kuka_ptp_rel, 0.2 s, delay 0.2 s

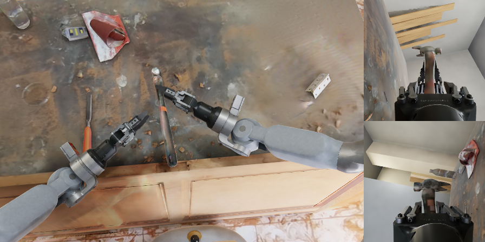R joints -17 55 -65 84 138 6 -36, 533 82 172, 54 84 12, 21 0 -98, 31. L joints 43 -24 45 -92 -130 4 51, 458 130 156, 60 -79 11, -20 -2 98, 59. Camera 106 58 973, 37 -4 -93, -10 -100 0

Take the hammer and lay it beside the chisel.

R: PTP_REL {A1 -0.04, A2 0.04, A3 -0.02, A4 -0.02, A5 -0.01, A6 0.02, A7 -0.07}
R: GRIP(0.0)
L: GRIP(60.2)
